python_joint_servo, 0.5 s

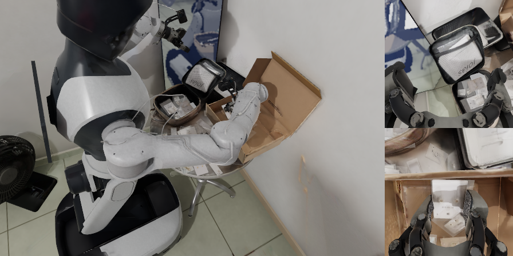R joints 0 -74 -9 -54 -17 -48 39, 522 10 138, 0 55 -84, 100 1 0, 52. L joints 81 -51 -111 -125 36 -3 -75, 456 348 320, 79 -21 -58, -26 -97 1, 120. Camera 13 -621 1032, 26 54 -80, 90 -44 0
right.servo_j([-0.005, -1.297, -0.153, -0.949, -0.292, -0.844, 0.675])
right.gripper.move(0.052)
left.servo_j([1.415, -0.890, -1.946, -2.188, 0.622, -0.057, -1.304])
left.gripper.move(0.120)

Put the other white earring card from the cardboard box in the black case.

right.servo_j([0.075, -1.242, -0.125, -1.031, -0.166, -0.847, 0.770])
right.gripper.move(0.040)
